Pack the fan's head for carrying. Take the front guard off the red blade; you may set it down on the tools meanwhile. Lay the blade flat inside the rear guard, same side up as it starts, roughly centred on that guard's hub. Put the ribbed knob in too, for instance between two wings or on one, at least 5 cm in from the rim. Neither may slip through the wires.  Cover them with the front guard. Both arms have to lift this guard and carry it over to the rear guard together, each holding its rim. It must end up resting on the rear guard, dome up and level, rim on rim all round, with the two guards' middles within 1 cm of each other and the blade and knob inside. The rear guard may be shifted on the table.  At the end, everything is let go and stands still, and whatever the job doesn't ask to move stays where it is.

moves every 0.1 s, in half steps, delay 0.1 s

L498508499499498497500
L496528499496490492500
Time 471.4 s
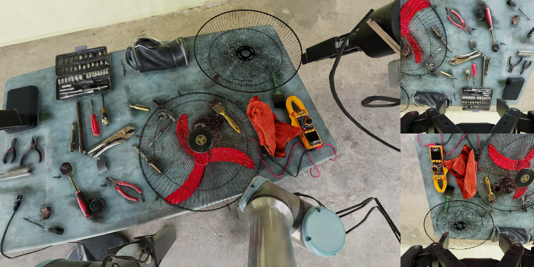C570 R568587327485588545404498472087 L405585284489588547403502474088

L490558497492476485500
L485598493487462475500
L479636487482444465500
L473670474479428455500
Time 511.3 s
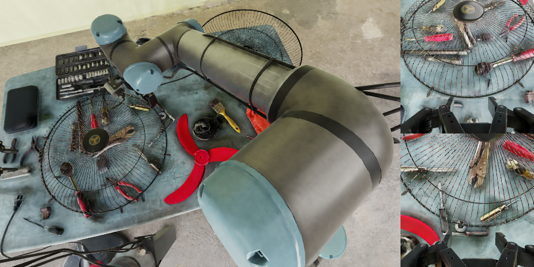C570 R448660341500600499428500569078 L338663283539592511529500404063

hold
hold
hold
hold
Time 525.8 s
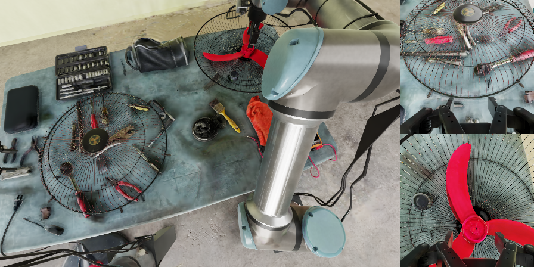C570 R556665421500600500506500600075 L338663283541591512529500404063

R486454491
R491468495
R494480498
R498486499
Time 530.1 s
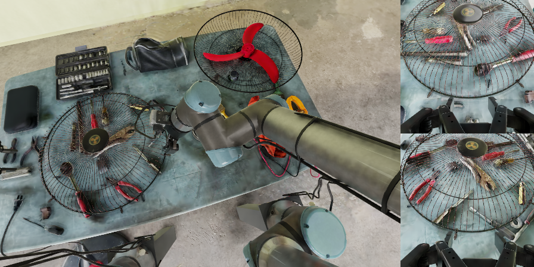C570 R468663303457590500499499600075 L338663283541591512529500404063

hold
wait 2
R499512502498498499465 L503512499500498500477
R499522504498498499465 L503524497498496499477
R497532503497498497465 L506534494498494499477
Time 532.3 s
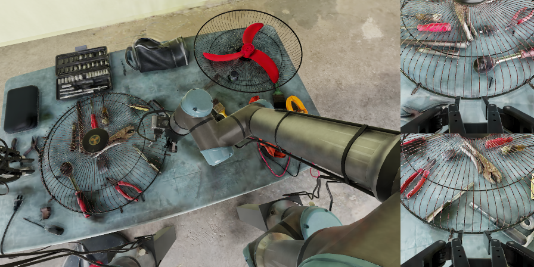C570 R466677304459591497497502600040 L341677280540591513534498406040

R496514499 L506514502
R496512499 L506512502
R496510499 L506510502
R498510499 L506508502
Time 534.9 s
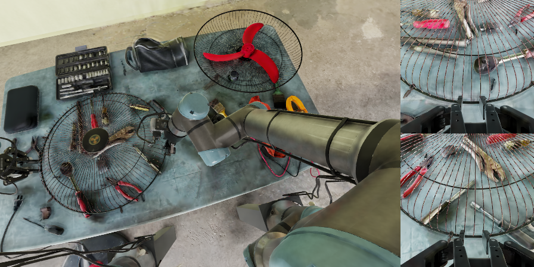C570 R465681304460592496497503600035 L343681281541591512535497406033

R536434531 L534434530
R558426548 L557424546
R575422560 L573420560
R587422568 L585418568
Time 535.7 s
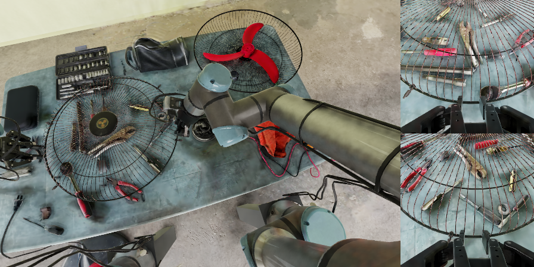C570 R480664316460591496497503600035 L359665293540591512535497406033

R600420575 L599418577
R600420575 L599418577
R600420575502500501490 L599418577
R599420577 L599418577
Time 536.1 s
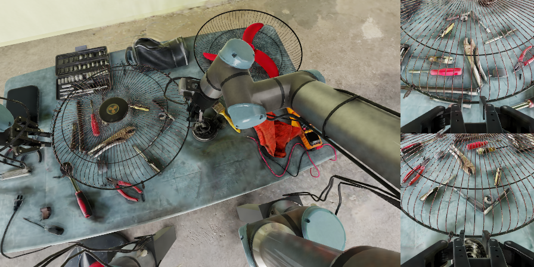C570 R491656324459591497497502600035 L369657301540591513535498406033

R599420577 L599418577
R601420577 L599418577
R601420577504500499490 L599418577
R586436564 L586432566
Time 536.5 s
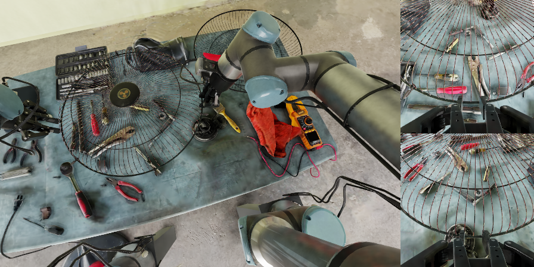C570 R502647333459591497497502600035 L381647310540591513535498406033

R571452553 L571448555
R558466542 L557462544
R549476537 L549472537
R544480533 L544476533
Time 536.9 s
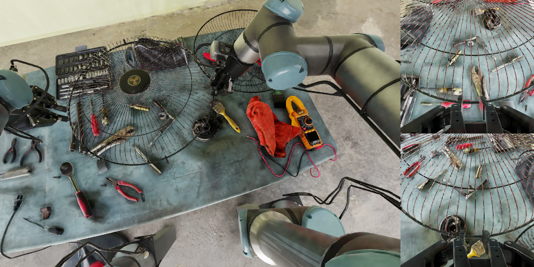C570 R511640340459591498497501600035 L390641317540591513535498406033

R542484533 L540478532504500501490
R541486530 L539480529
R539490529 L539486529
R539496529 L538490531
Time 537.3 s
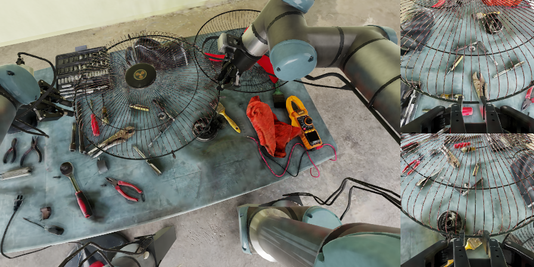C570 R517638345459591498497500600035 L395639321540591513535499406033

R541500530 L538494531
R541502530 L540498532
R541504530 L540500532
R541504530 L540502532
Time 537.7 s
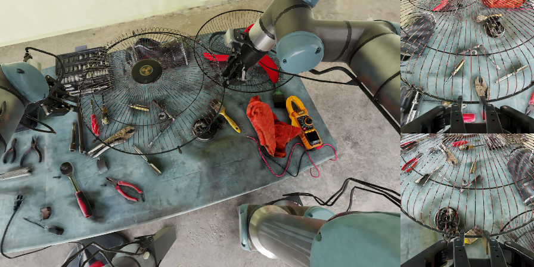C570 R522638348459591498497500600035 L400638325539591514535499406033

R541506530 L540504532
R539506529 L538502531
R539506529 L538504531
R539506529 L538504531
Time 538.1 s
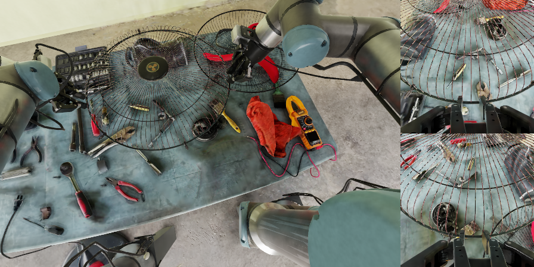C570 R526639351459591498497500600035 L404639328539591514535499406033

R539508529 L538506531
R541508530 L538506531
R541508530 L540506532
R541508530 L540506532
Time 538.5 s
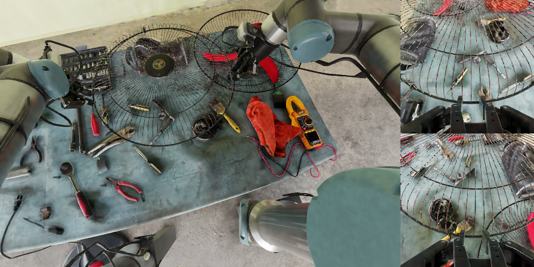C570 R531640355459591498497500600035 L409640332539591514535499406033

R541508530 L540506532
R539508529 L538506531
R539508529 L538506531
R539508529 L538506531
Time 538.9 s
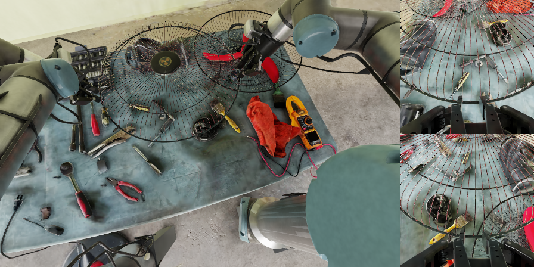C570 R535640358459591498497500600035 L413641335539591514535499406033

R539510529 L538506531
R541510530 L538506531
R541510530 L540506532
R541508530 L540506532
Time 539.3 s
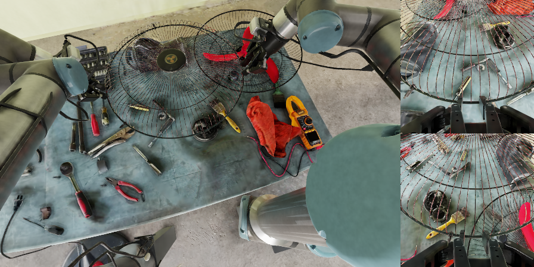C570 R539641362459591498497500600035 L418642339539591514535499406033

R541508530 L540506532
R539508529 L538506531
R539508529 L538508531
R539508529 L538508531
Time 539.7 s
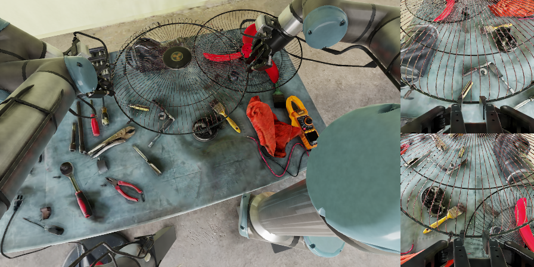C570 R544643365459591498497500600035 L422643342539591514535500406033

R539508529 L538508531
R541510530 L538506531
R541510530 L540506532
R541510530 L540506532
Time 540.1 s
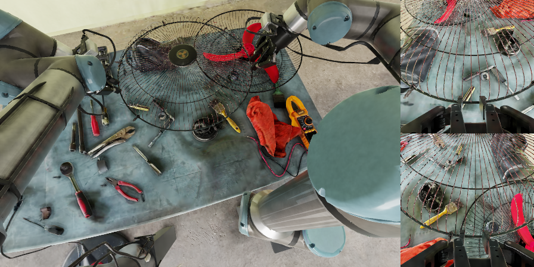C570 R549644369459591498497500600035 L428644346539591514535499406033

R541508530 L540506532
R539508528 L538506531
R539508528 L538506531
R539508528 L538506531
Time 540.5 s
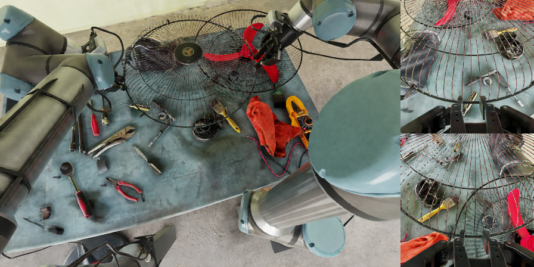C570 R554645373459591498497500600035 L432645350539591514535500406033

R539508529 L538506531
R541510530 L538506531
R541510530 L540506532
R541510530 L540506532
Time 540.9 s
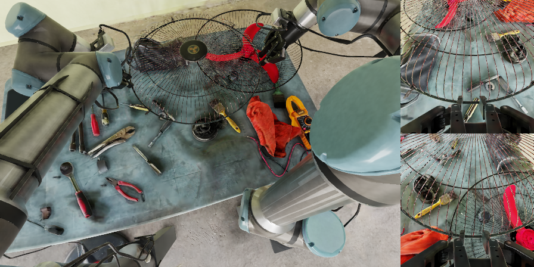C570 R558646376459591498497500600035 L437646353539591514535500406033

R541510530 L540506532
R539508529 L538506531
R539508529 L538506531
R539508529 L538506531
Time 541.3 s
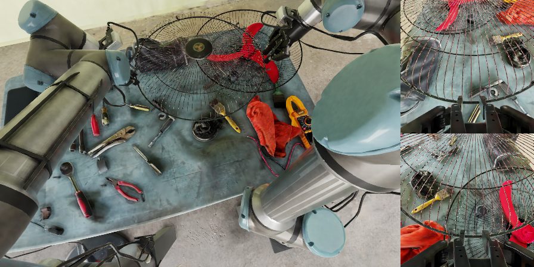C570 R563647380459591498497500600035 L441647357539591514535500406033

R539508529 L538506531
R541510530 L538506531
R541510530 L540508532
R541510530 L540508532
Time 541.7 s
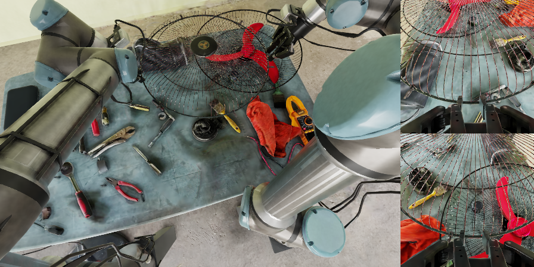C570 R567648383459591498497500600035 L445648360539591514535500406033

R541508530 L540508532
R539508528 L539506529
R539508528 L539506529
R539508528 L539506529
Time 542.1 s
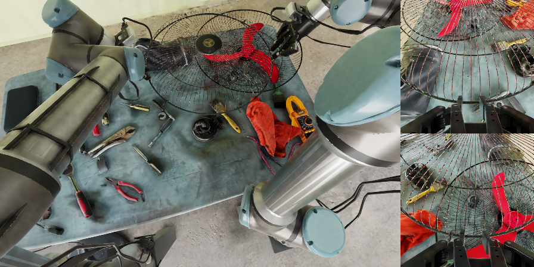C570 R572649387459591498497500600035 L451650364539591514535500406033

R539510529 L538506531
R541510530 L540506532
R541510530 L540506532
R541510530 L540506532
